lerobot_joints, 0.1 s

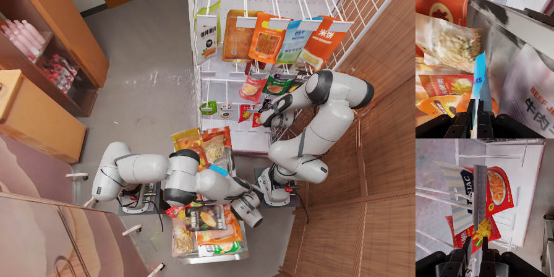R joints -35 22 24 -157 -12 200 89, 475 -413 144, 41 12 -91, -91 5 -40, 18. L joints -99 61 -8 -87 42 93 -74, 22 -95 61, 74 43 -52, -43 -29 -86, 7. Camera -244 9 1275, 42 -3 -91, -5 -100 1
{"right_j1.pos": -34.8, "right_j2.pos": 22.0, "right_j3.pos": 24.4, "right_j4.pos": -157.5, "right_j5.pos": -11.7, "right_j6.pos": 200.1, "right_j7.pos": 88.6, "right_grip.pos": 20, "left_j1.pos": -99.2, "left_j2.pos": 60.5, "left_j3.pos": -8.0, "left_j4.pos": -87.4, "left_j5.pos": 42.3, "left_j6.pos": 92.9, "left_j7.pos": -74.1, "left_grip.pos": 8}

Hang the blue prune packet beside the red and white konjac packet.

{"right_j1.pos": -36.7, "right_j2.pos": 16.9, "right_j3.pos": 27.2, "right_j4.pos": -163.5, "right_j5.pos": -12.1, "right_j6.pos": 199.3, "right_j7.pos": 92.4, "right_grip.pos": 21, "left_j1.pos": -102.9, "left_j2.pos": 52.7, "left_j3.pos": -8.1, "left_j4.pos": -94.6, "left_j5.pos": 43.2, "left_j6.pos": 88.2, "left_j7.pos": -77.8, "left_grip.pos": 0}
